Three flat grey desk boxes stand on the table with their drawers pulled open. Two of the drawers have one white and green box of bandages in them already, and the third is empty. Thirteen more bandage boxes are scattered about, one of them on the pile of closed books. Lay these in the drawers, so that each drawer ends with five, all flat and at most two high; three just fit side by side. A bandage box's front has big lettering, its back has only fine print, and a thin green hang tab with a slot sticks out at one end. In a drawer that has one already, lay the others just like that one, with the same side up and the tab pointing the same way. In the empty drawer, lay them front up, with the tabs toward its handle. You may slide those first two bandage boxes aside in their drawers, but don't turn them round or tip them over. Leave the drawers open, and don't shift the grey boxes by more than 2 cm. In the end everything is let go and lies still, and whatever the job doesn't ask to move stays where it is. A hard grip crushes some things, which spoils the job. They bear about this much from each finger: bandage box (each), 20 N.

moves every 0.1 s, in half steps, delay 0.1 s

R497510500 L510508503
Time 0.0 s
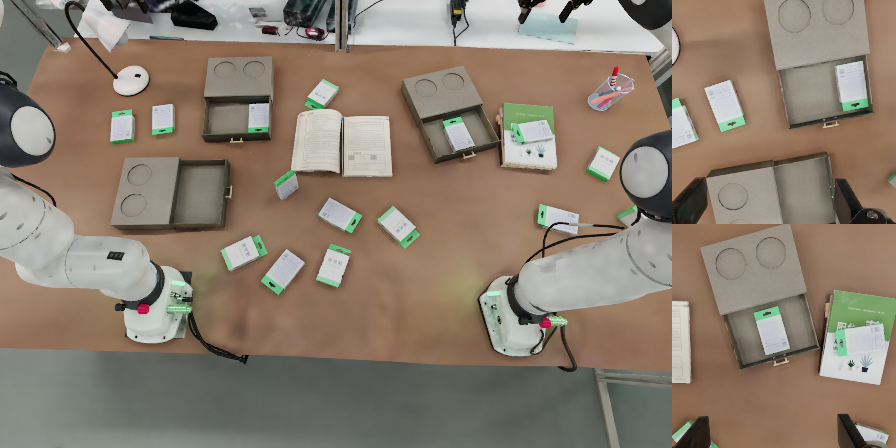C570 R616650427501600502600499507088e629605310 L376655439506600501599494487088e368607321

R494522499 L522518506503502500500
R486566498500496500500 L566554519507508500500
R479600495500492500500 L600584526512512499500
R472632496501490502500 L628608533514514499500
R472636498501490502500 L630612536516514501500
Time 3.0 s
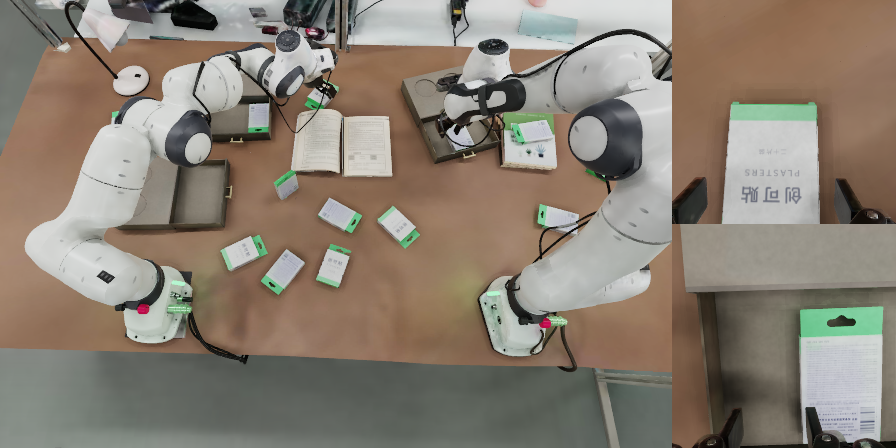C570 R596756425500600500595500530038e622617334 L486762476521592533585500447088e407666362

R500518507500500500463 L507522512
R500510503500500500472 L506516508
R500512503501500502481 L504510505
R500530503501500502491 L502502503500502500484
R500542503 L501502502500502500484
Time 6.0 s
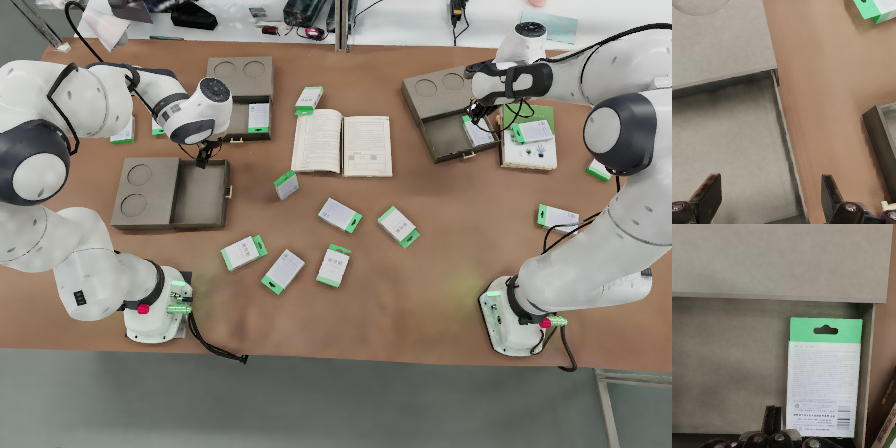C570 R620742432500600501591499542000e630615332 L392745391461592502507500600072e378604312

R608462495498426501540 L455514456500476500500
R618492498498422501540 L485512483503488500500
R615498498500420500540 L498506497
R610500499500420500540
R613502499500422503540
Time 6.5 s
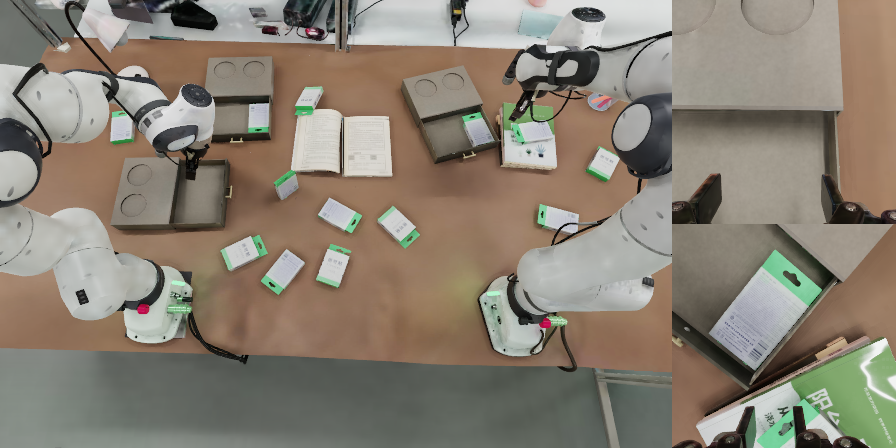C570 R650737431501600500538500592039e638612328 L386747385461592499496500600072e372603309

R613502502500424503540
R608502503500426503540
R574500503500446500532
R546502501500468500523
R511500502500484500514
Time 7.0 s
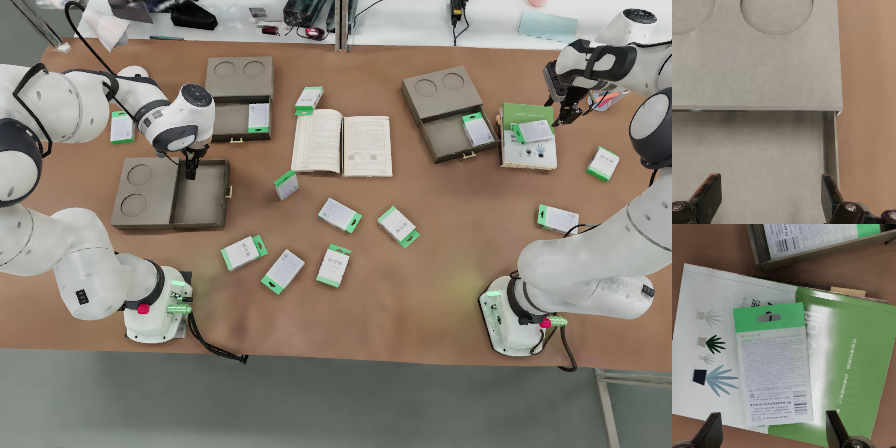C570 R674737431500600500483500599083e646614329 L386747385461592499496500600072e372603309

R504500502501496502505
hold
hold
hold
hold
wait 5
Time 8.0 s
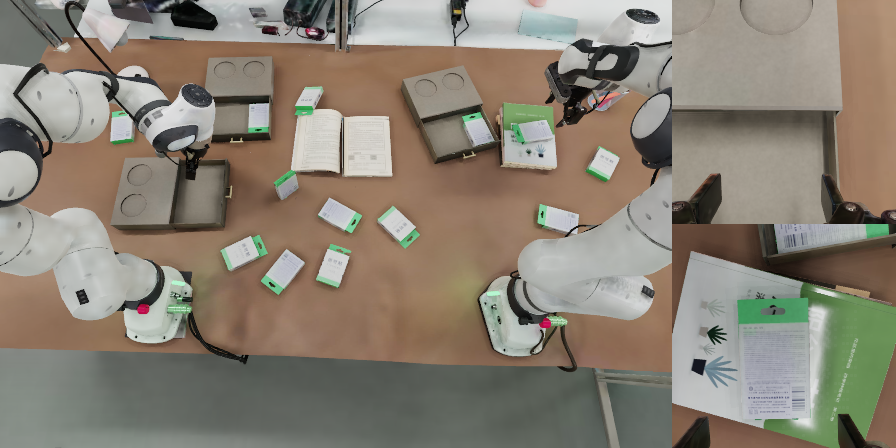C570 R674737431500600500482500598088e646614329 L386747385461592499496500600072e372603310

R493512498 L508492507499506498500
R486522495 L517486513499512498500
R481554494 L550486545500536493516
R480578493 L578494567499556488516
R489578495 L599502588495566486513
R500558500 L603506590492570486500
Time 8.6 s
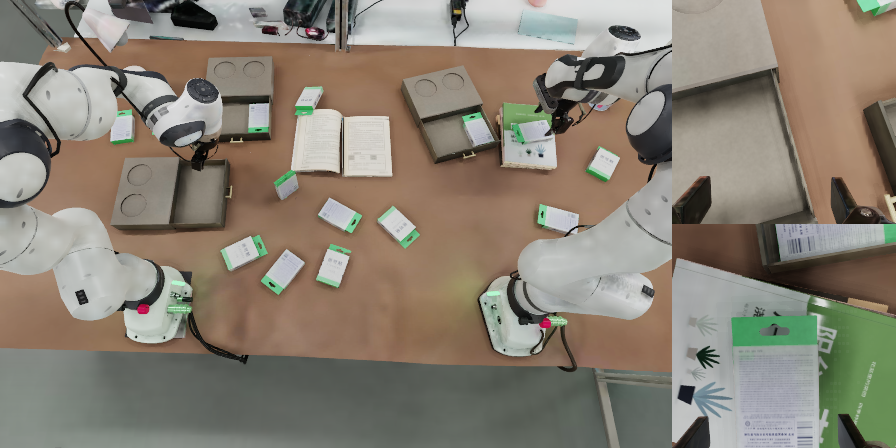C570 R670752429499600500482500598088e647617333 L401745398470595511535500594088e378605312

R506530501 L609502599491572484500
R503524500 L602500592491570487500
R501514502 L560500558492542493500
R503508500 L567500558490542493500
R503504500 L585498572487562492500
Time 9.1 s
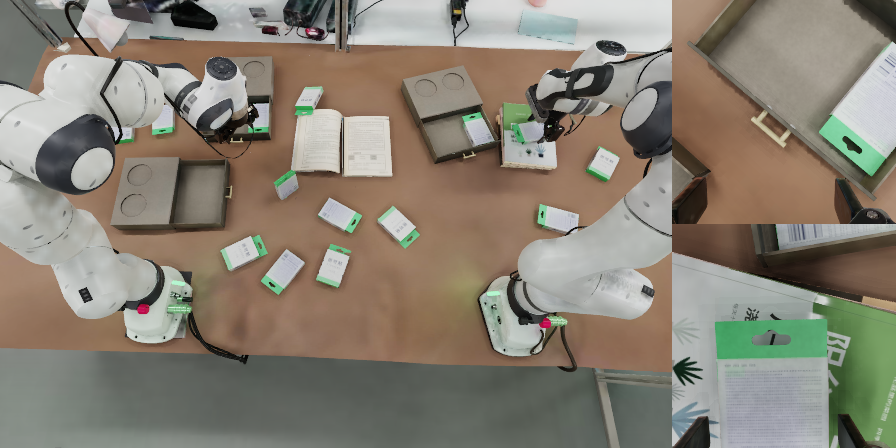C570 R670757430499600501482499598088e649620337 L422746418486598517579501562088e393612323

R502504499 L572498564490544493500
R503502500499500498479 L569506561488544497500
R503500500499500498479 L588494569486564495500
R502500499499500498481 L613492601481574494500
R502502499499502498491 L612504602482574499500
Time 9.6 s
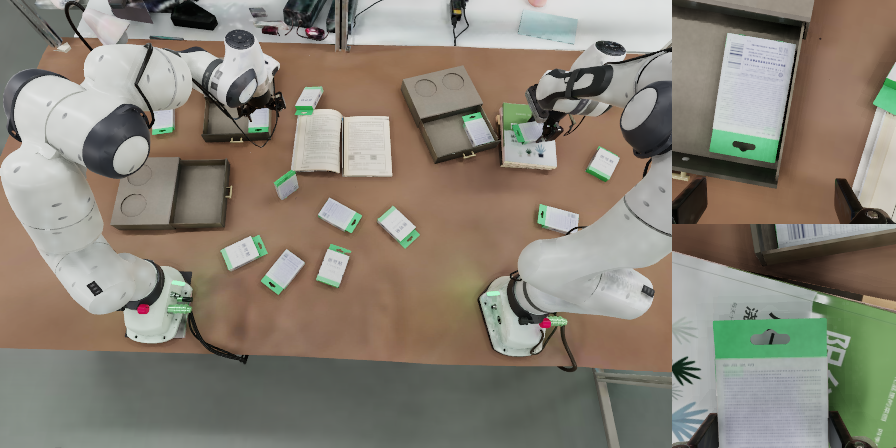C570 R670758430499600500482500598067e649620337 L445746438498600509600501509088e400624337

R502488499 L608500590482568499500
R500476500 L590492575486556501500
R500478500 L557492550490538503500
R492460499500504500500 L534498530494522502500
R483442497500508500500 L524500519496518501500
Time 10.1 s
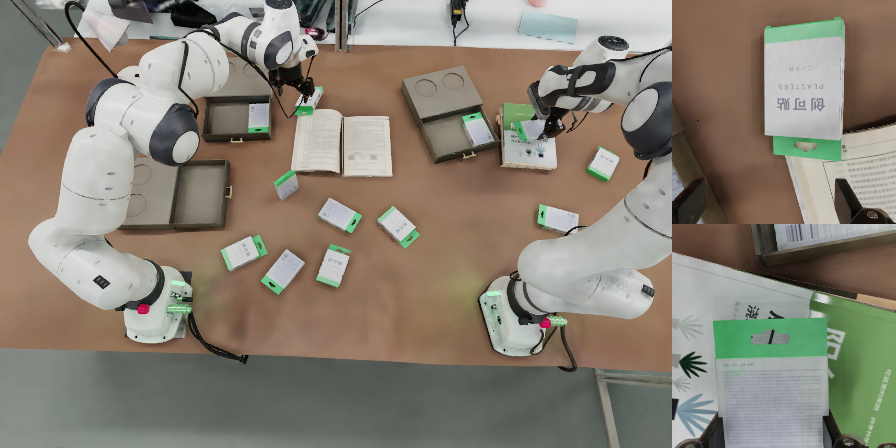C570 R670753430500600500483500599067e646618335 L464747454499600499594500466088e407646354

R442446495500530500500 L517496513497510500500
R404472491498550501500 L508498504
R368504492500564500500 L502496496
R365502495502574499500 L502492496
R362494492502578499500 L502494499
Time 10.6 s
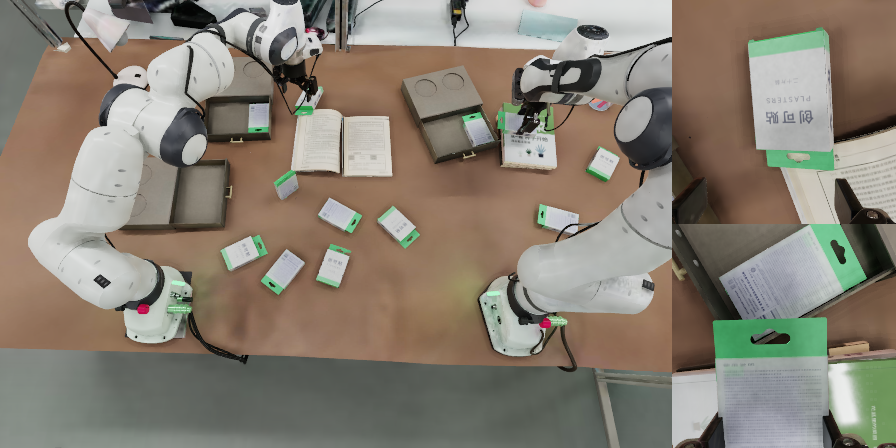C570 R645746429500600500531500595067e638614331 L466747456499600498593500462088e408652356

R360496491500578500500 L502496499
R361500493500576500500
R362500494500576500500
R370498496502572499500
R377498498502568499500
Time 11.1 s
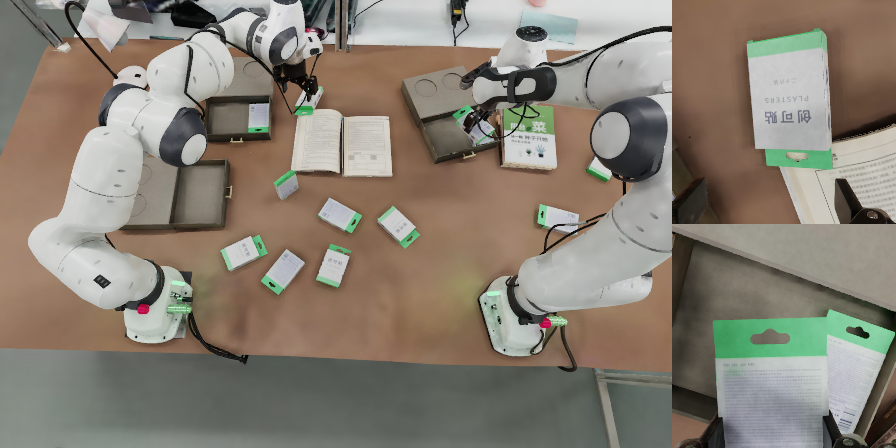C570 R608746427500600500586500551067e627613330 L466747456499600498592500462088e408652356

R420508499500546500500
R458518501500524500500
R495514504500510500500
R498502504
R497494500
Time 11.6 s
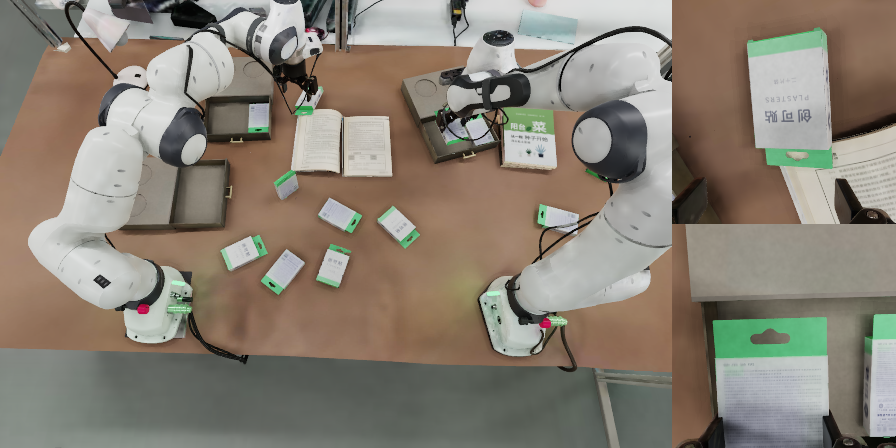C570 R596748427500600500595500530067e622615332 L466747456499600498592500462088e408651356

R502496499
hold
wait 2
R500508500 L501500504501498494500
R500518500 L503498510500496490500
R500550503 L507498530502490472500
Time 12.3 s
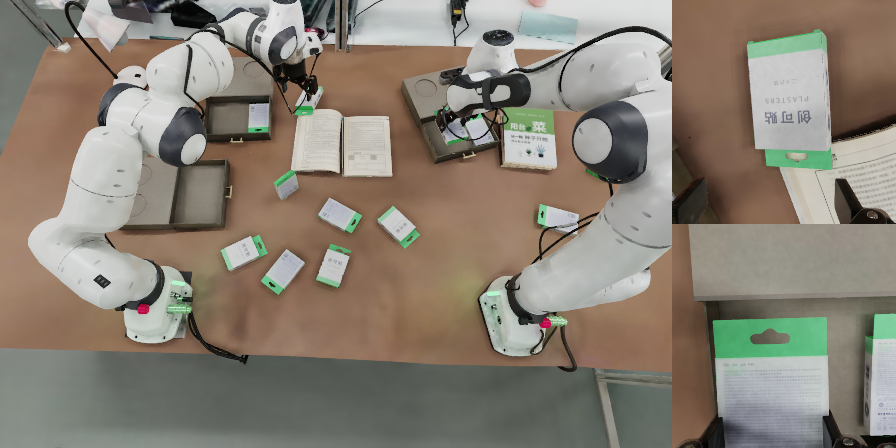C570 R596749426500600500595500530067e622616333 L466746457502600498593497463088e406651357

R500574503 L511498546501484457500
R500572503 L509510550501484454500
R501552504 L516520543503488460500
R499526506 L534546522503494478500
R501522504 L534568510501498492500
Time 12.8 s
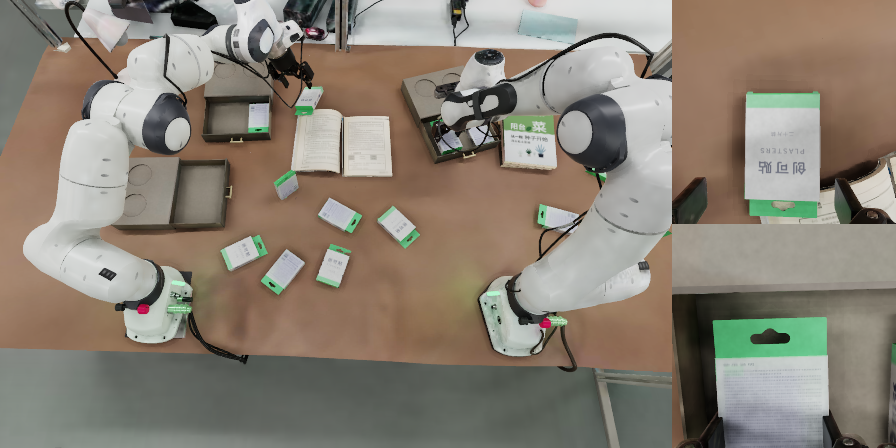C570 R597764426500600500595500530067e621621339 L469750467534594502591468473088e399653361

R498516504 L531560505
R500512503 L521540509
R500506503502502499512 L512524506
R500504503502502499512 L511522505
R500492503500500500510 L510518503
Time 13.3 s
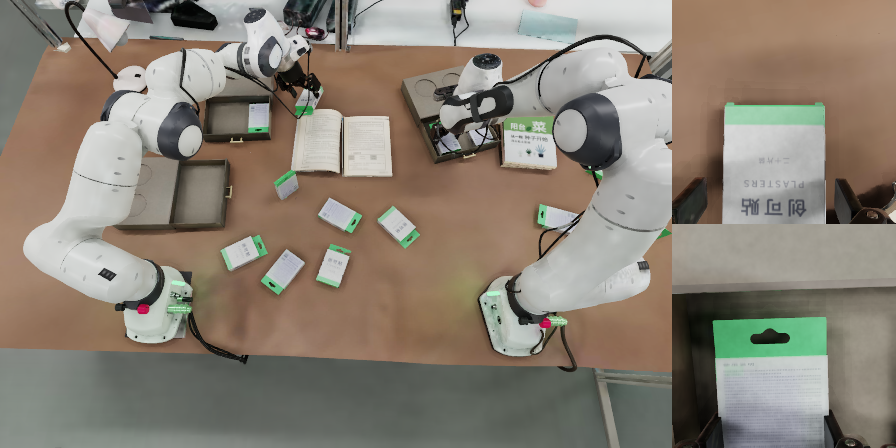C570 R597766426500600500596500529078e621622340 L474762467534594502591467473088e401662364

R500482503 L505508504
R502468503 L501500504500498497484
R503462500 L501500504500498497484
R521478505500500500460 L501502502499500498487
R539496509500500500460
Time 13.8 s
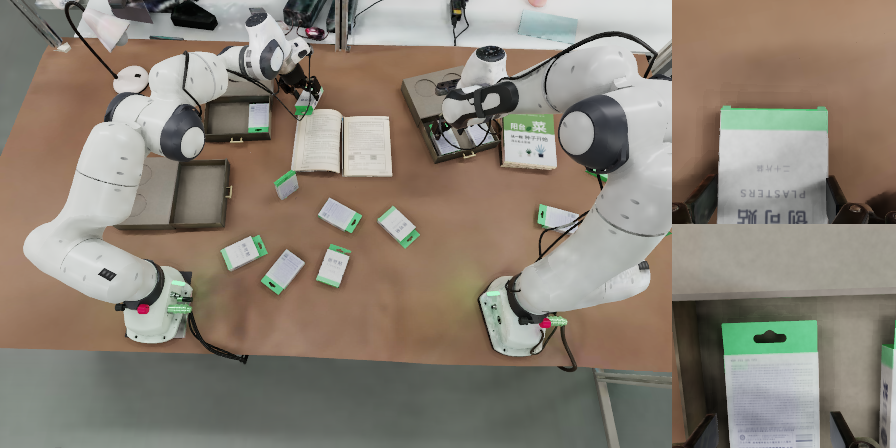C570 R598759427500600500596500529077e622620338 L474763468535594502591467474072e402663364

R556506516500500500460 L503490500
R561504522500500500460 L501480502
R546500519500498500460 L496442498500496500500
R531502512498498501466 L490416490501494502500
R508504504500500503475 L462424466501480504500
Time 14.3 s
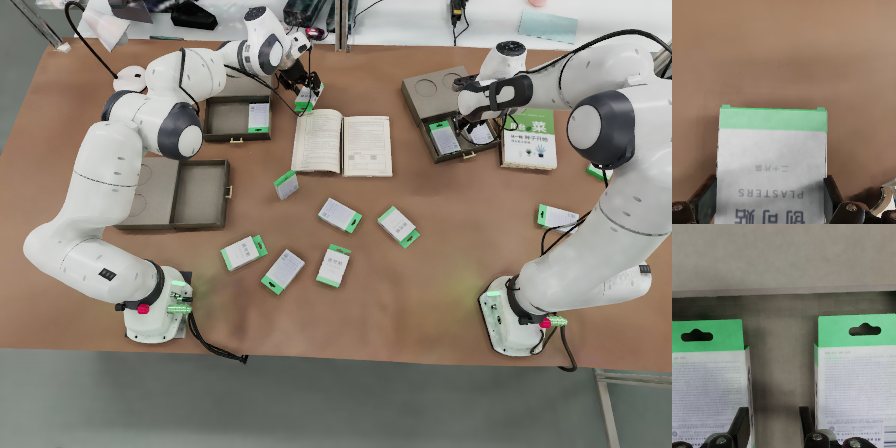C570 R611759430501600500596499530029e625620339 L475752468535593504591466475072e401656361

R501502502500500500485 L464468464501480504500
R498504501500500500494 L450484452504474505500
R497518502 L433490435503456508500
R500518503 L439488440503466508500
R501526504 L431496426504462509500
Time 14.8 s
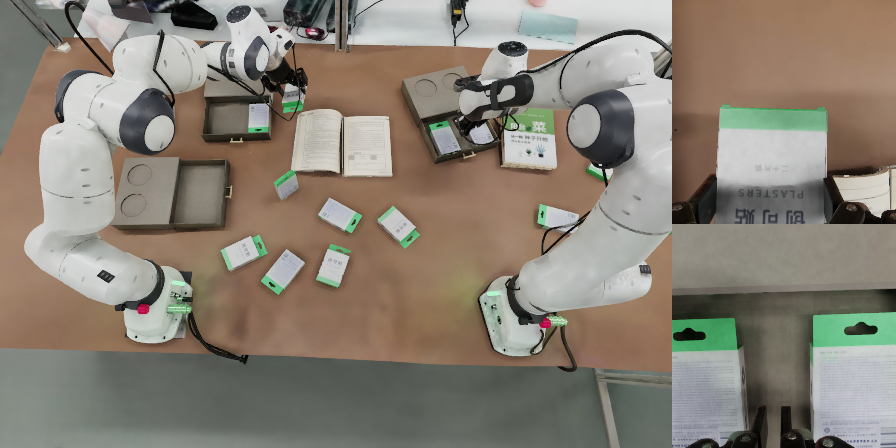C570 R612762430500600499596500529013e626621340 L460745454527595514596472501072e397633348

R501518504 L418506426501446509500
R500518503 L387502399503438515500
R494512502500500500523 L391492391501438514500
R490506500500500500523 L395496401498436514500
R487504499500500500540 L395500404498438514500
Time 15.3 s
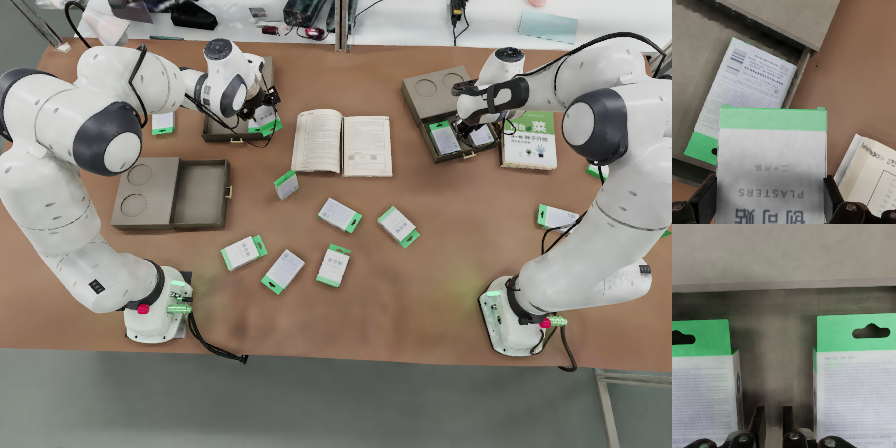C570 R611765430500600499596500529025e625622342 L435746431507597523583482553072e394615329

R487504499500500500533 L394498402498438514500
R493504500500500500524 L395496401497438512500
R496504501501500502516 L395496401495438511500
R500502503503500500506 L394494402493438510500
L395494401491438509500
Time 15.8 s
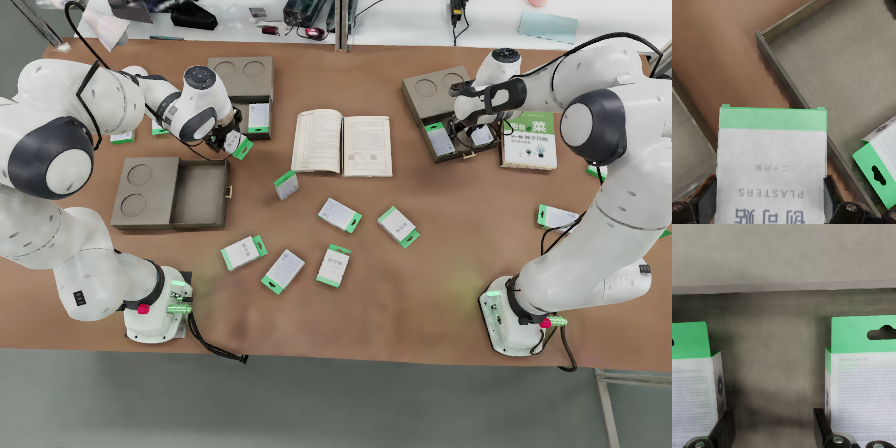C570 R610765430500600500596500529058e625622341 L407746405485598515540492592072e381606314

R498484501 L400494407490440507500
R498468501 L404496409492442506500
R502430496 L431506436495460504500
R506408491500498500500 L457512462497478502500
R533418464501488502530 L485512486498490501500
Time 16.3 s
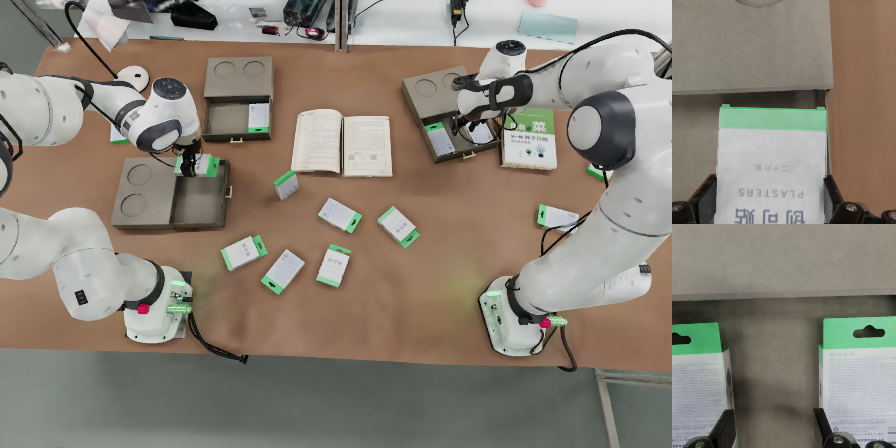C570 R610753430501600501595499530058e626617334 L387747385478598500498500600072e363603306

R558446440502480503530 L496504498
R589486415505472504528
R596496408509466506519
R597502399509466506510
R598500401509466506500
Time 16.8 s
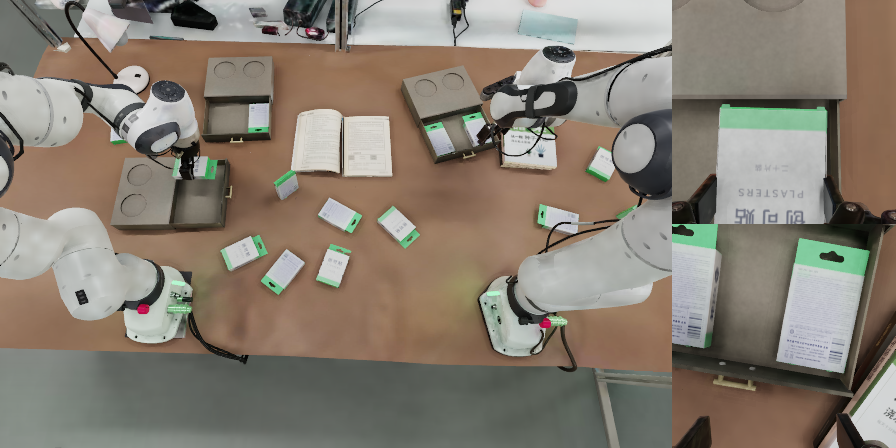C570 R632746409497600505584500554088e632607315 L386747385478597499497500600072e363603306

R598498404509466506500
R601498404509466509500
R601500401508466507500
R601500404508466507500
R598498404506464508500
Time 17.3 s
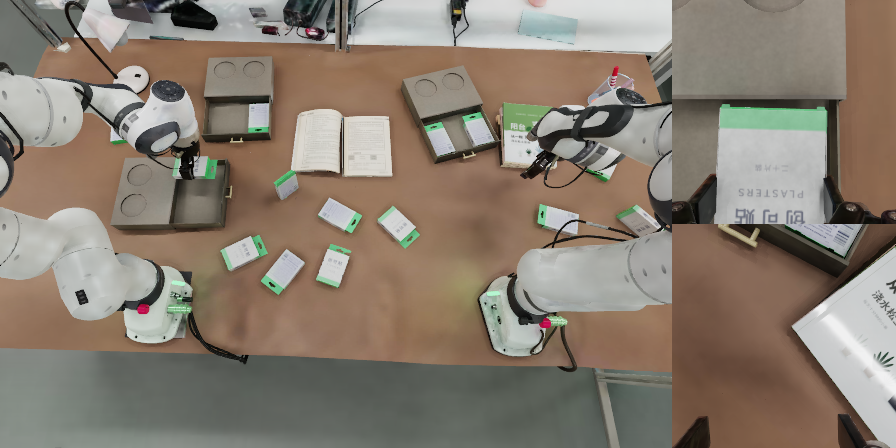C570 R658746383489599509562500578088e636602296 L386747385478597499496500600072e363603306

R600498402506464508500
R601498404504466509500
R601500401503466508500
R592498413503468508500
R583496424503472508500
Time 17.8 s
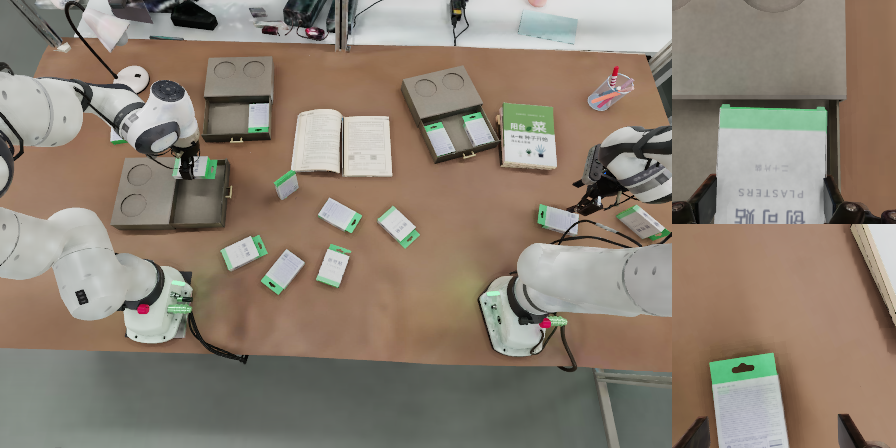C570 R684746358479597508535500594088e640602287 L386747385478597499496500600072e363603306

R550506456501484504500
R528516477498492501500
R504514499
R504506502
R504498502
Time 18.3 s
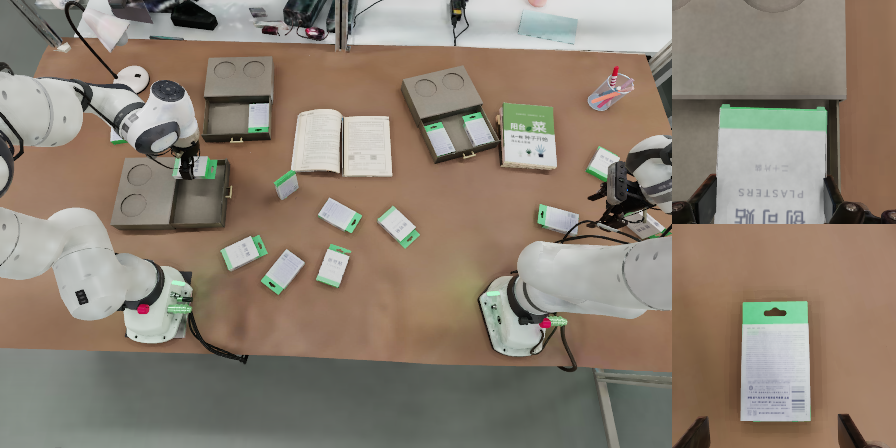C570 R691747351476597506527501596088e643602288 L386747385478597499496500600072e363603307

hold
hold
R491508501 L502510499
R481518501502502499500 L502518499500498500500
R465550503 L503550498500496500500
R458578503502502499500 L503572498503496500500
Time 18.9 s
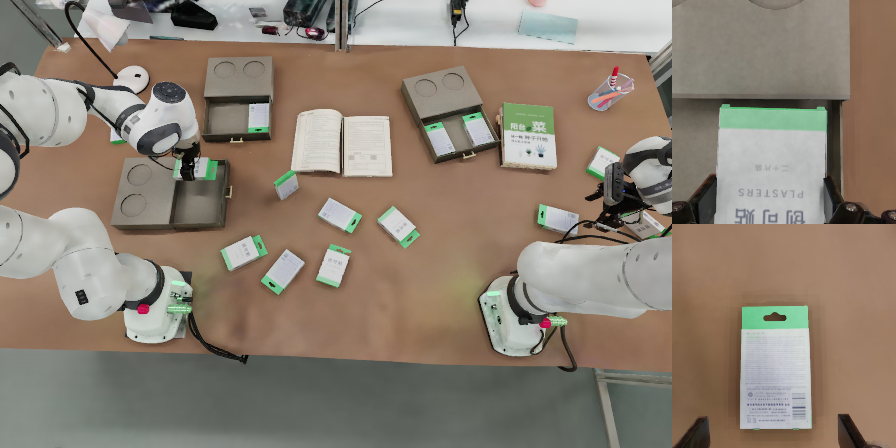C570 R687751351476597507527500596088e643603291 L386751385478597499495500600072e368604309

R470580507 L504572499
R489562508 L506554501
R494536509 L502530503
R495528504 L500524503
R497518502 L500514503
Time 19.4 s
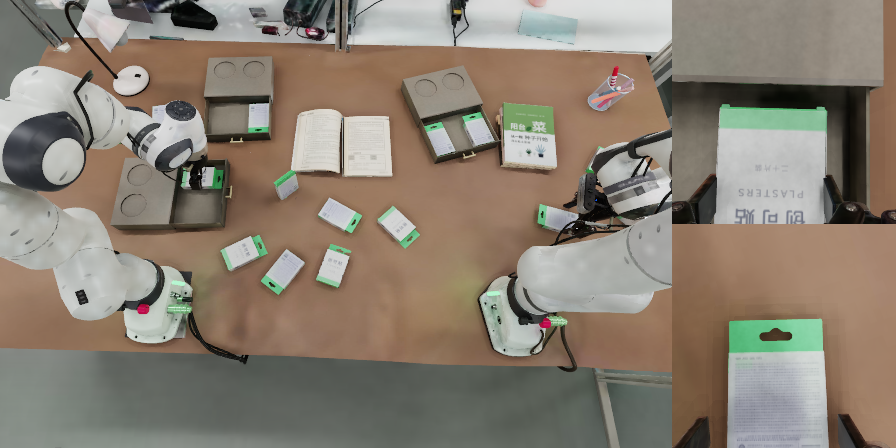C570 R682766352476597507528500596088e646605306 L387764384477597499494499600072e383607317

R500512503 L501508502
R501506504500500500479 L500504503500500500507
R501504502500500500479 L500504500500500500507
R501502502499500498481 L501492502500500500505
R500502500500500500491 L501482502
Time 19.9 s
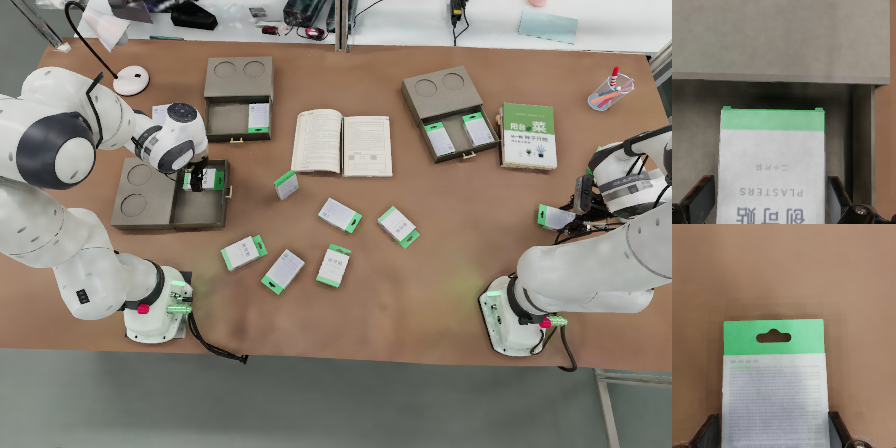C570 R682767353476597507528499596067e646605308 L387765385477597499494499600079e380607316

R499492498 L500440500
R499482498 L499408498
R497440502500502500500 L524378492500500497500
R494408505 L545376484
R467400529500512500500 L593392472500500497509
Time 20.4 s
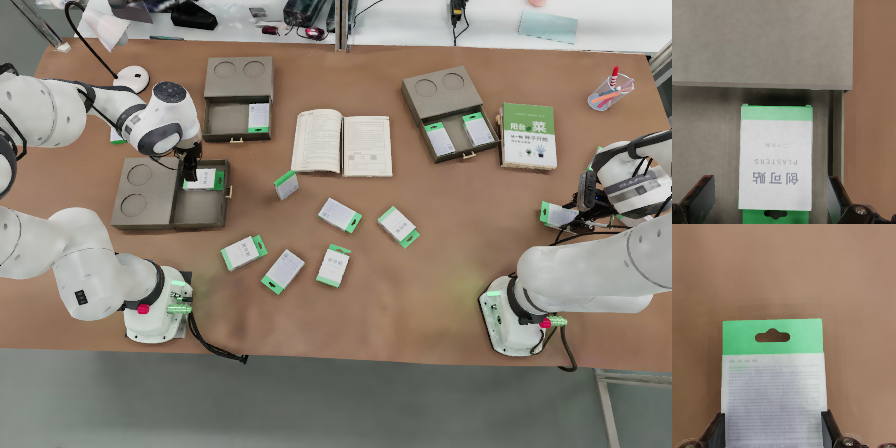C570 R681757354477597508528499596067e644604299 L392742383480598499494500600079e363603305

R446418552497522500500 L623404465500500497509
R417462586496530498500 L639446460499500496506
R407486600497534500500 L636474462499498496500
R404502605500536500500 L634500464500498493500
R406502606499538498500 L638502466500498493500
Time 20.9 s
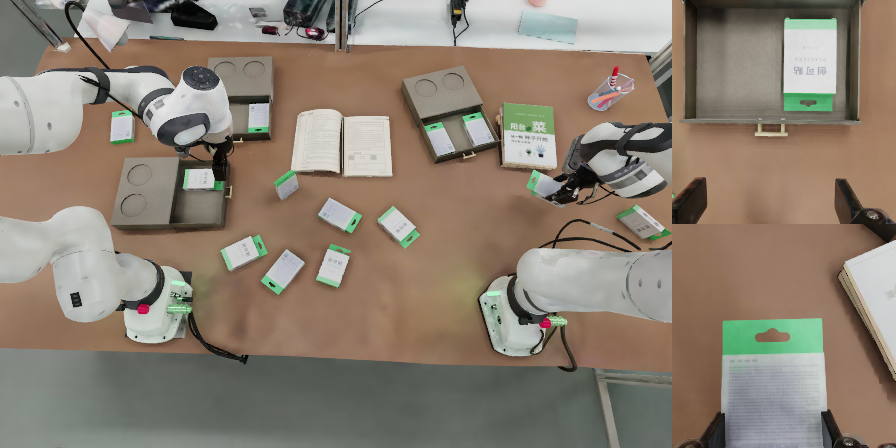C570 R661745375479597513554500584067e638602288 L426728374485599500494500600088e362602300

R406502608500536497500 L637502464500498493500
R405502607502536499500 L637502467500500493500
R406502606500538500500 L637502467501500492500
R406502606500536500500 L637502467501498494500
R406500608500536500500 L637502467501506494500
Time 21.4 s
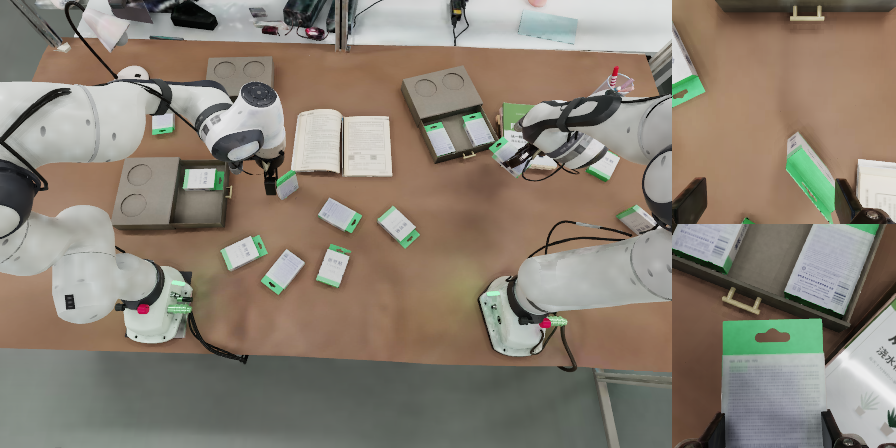C570 R635745402485597519579500561067e633604305 L463728364492600500494500600088e382604303

R406502606500538500500 L638502466500514493500
R408502604499536498500 L637514467499540491500
R410502603500534497500 L634528469500564493500
R431508582500528497500 L620564474498566494500
R453514561499520498500 L605586478496564495500
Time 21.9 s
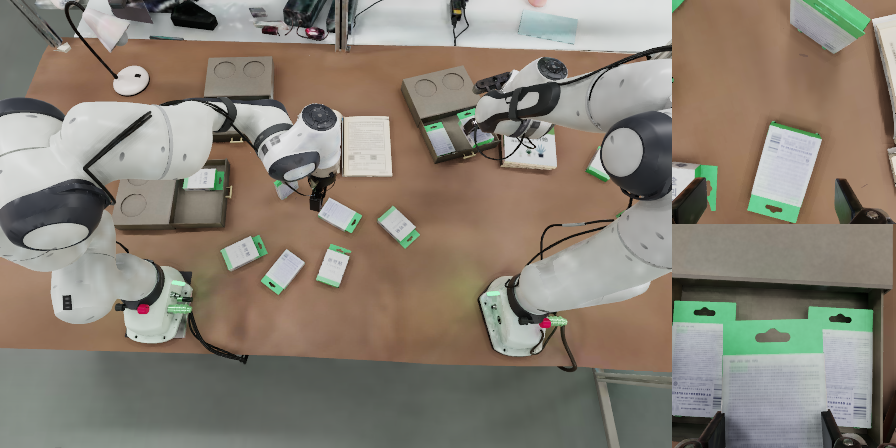C570 R611746428492597523594500534067e627609321 L498734354498600501536500593088e402610305

R484512529499510498500 L559574492498538497500
R495504511 L527548500500514497500
L501512502
hold
hold
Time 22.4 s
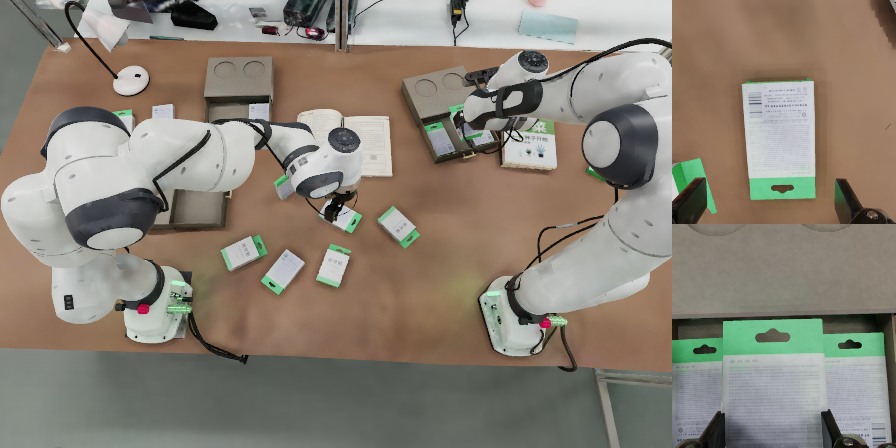C570 R609748431493597523596500530067e624612327 L506746352500600500553500585088e414617308

hold
hold
hold
hold
R500506500 L494510505500498500500
R500512500 L491522509500496500500
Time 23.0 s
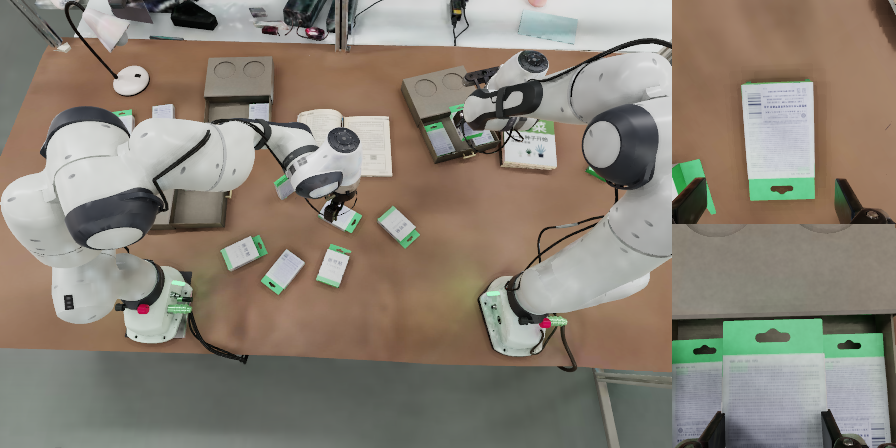C570 R609748431493597523596500530067e624612328 L505746353500600500552500585088e415618309

R498530501 L485556513500494500500
R500544503 L485584513500494500500
R498544504 L493582508
R498532504 L502560503
R498524504 L506532498
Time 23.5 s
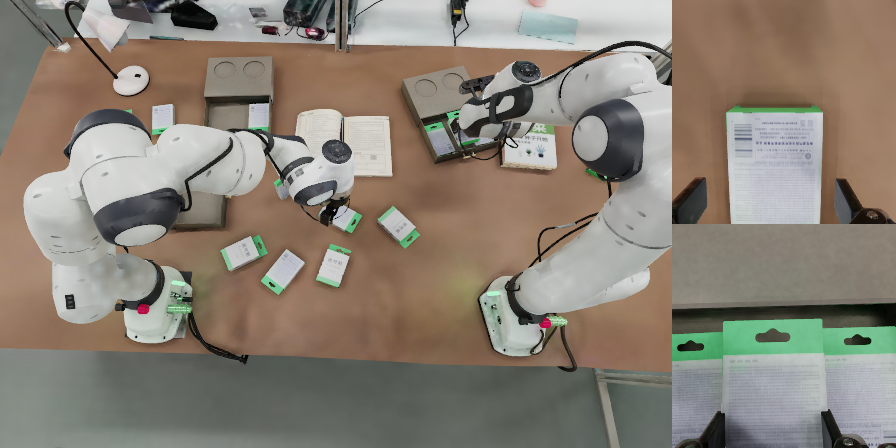C570 R609756431494597523596499529067e623615332 L502763355500600500549500587088e420623311

R497526502 L503528500
R500528503 L503520500
R498526504 L503514500
R498516504 L503504500500500500479
R498510504 L503504500500500500479
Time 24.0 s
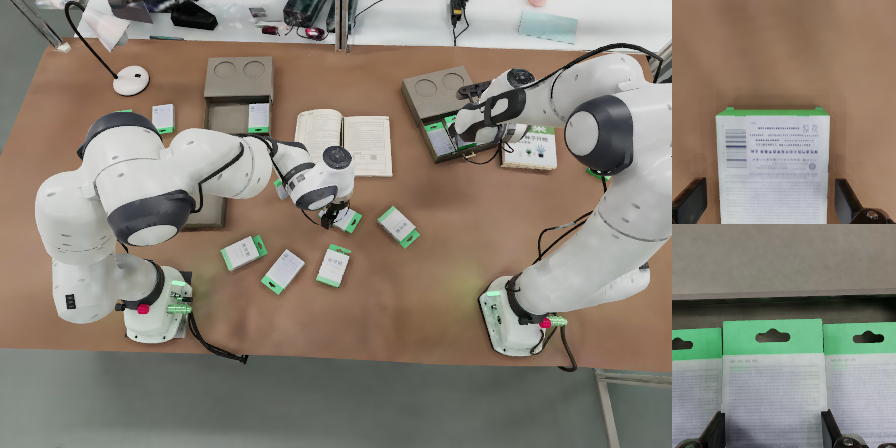C570 R609762431494597523596499529067e623618336 L502767355500600500549500587085e422625312

R498504501501500502512 L503502500500500500482
R498504501501500502512 L503502500500500500491
R498494501501500502510 L503494500
R498484501 L503484500
R503444498498502501500 L498442501
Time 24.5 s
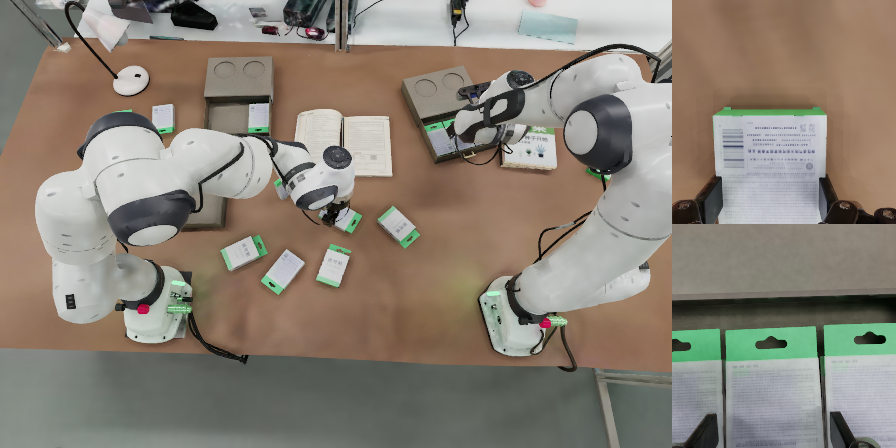C570 R609761432493597524596499529079e623616333 L503766355500600500549500587067e420623311

R509412491497506500500 L492406503
R543388471497524500509 L461378528498508501500
R572392452494542499509 L433378551500516503500
R609430433493558498508 L405380580500522500500
R617458427492568499500 L395378587500528500500
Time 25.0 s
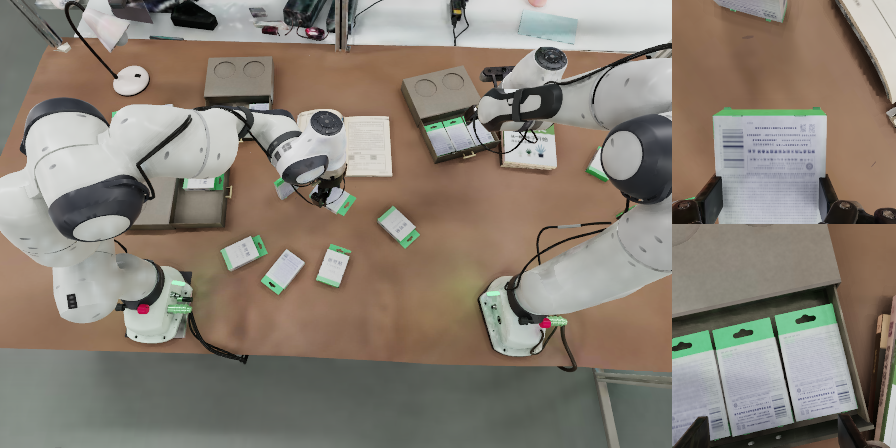C570 R623736423500598522600501499088e629607315 L491737366500600500558500581067e405612310

R622492423493570500500 L389396589498530501500
R620498427493570500500 L393414591500528503500
R620498427494568502500 L397454590500528500500
R620498427494568502500 L396480588500528500500
R620498427495570504500 L392500589500528500500
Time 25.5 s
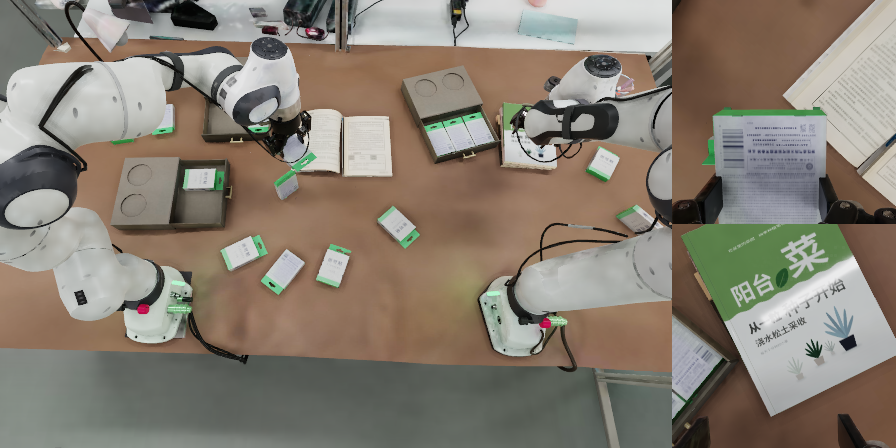C570 R659735401510599511573501431088e637603300 L460718393500600500580500560067e386606310

R620500427495570504500 L396500591500528500500
R618500428495568504500 L397498590500528500500
R620500427496568505500 L396498591498530501500
R620498430496570505500 L398502592497530500500
R620498430498570507500 L400500593499528498500
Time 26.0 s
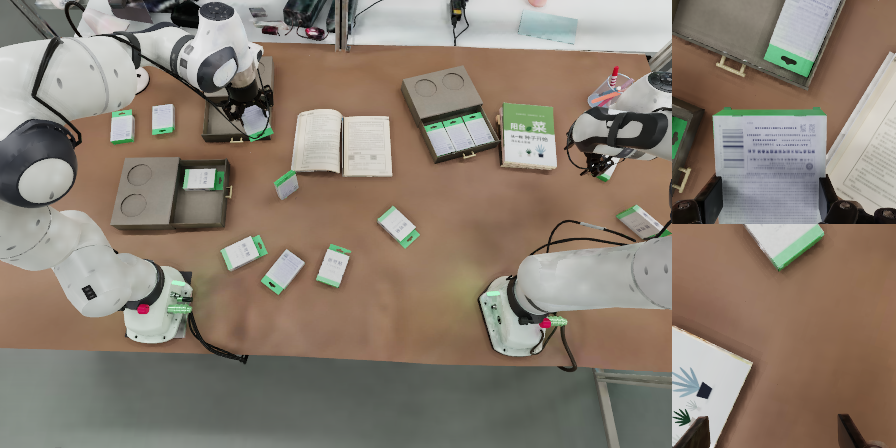C570 R688735384510599502520500402088e641602294 L434718415499600501592500539067e383607316

R618498431498568507500 L400520593499528498500
R619500433500568507500 L398536592500528500500
R619502433500570507500 L401576595499528498500
R619500433502570506500 L401598595499528498500
R618500434502568506500 L419608579499524498500
